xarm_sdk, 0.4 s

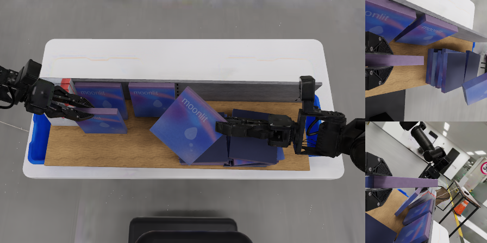R 357 -86 372, 13 97 -20, 59 -24 -77, 19. L 423 284 267, -8 -76 -64, -99 0 12, 18. Camera 165 3 1002, 30 1 -95, 2 -100 0
right.set_servo_cartesian([356.8, -85.8, 371.7, -105.0, -37.6, 1.4])
right.set_gripper_position(153)
left.set_servo_cartesian([423.4, 284.2, 266.5, 169.6, -49.4, -82.3])
left.set_gripper_position(147)

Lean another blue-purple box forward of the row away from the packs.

right.set_servo_cartesian([377.5, -23.2, 376.8, -119.6, -48.0, 20.8])
right.set_gripper_position(0)
left.set_servo_cartesian([423.5, 283.9, 266.6, 169.5, -49.3, -82.2])
left.set_gripper_position(0)
